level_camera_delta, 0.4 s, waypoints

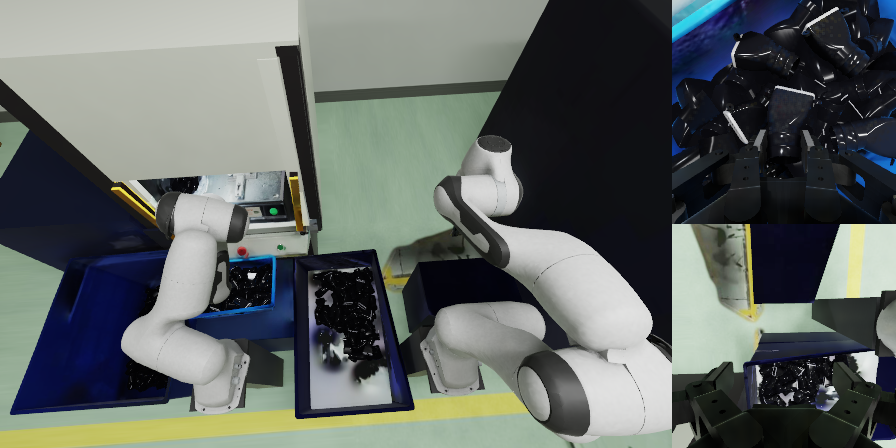R 339 832 469, 1 100 -4, 4 -4 -100, 85. L -520 1290 391, 17 95 26, 83 0 -56, 29. Camera 1128, -2 87 49, 100 2 0

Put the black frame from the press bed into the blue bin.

R500500500500500500501 L498502498500500500472
